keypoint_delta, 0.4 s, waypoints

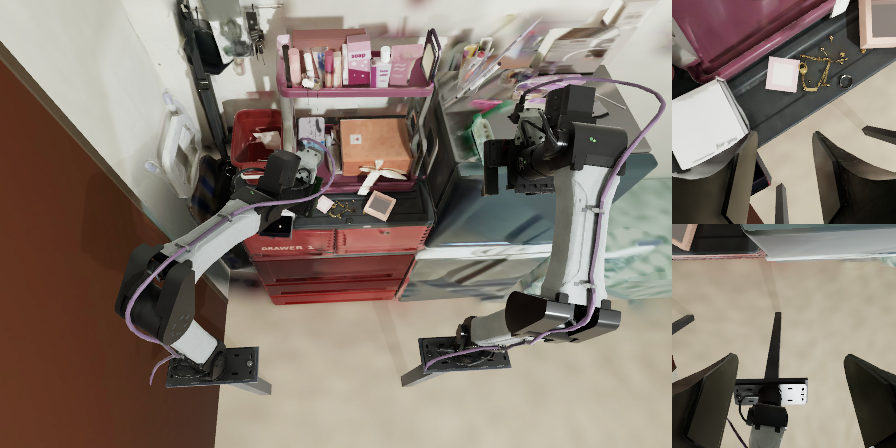R 353 620 412, -1 88 47, 100 -1 3, 87. L -66 792 493, 40 66 63, 86 -3 -51, 45. Camera 923, 1 88 47, 100 -1 0

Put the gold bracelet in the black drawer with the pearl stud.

L554569542517488492536483503
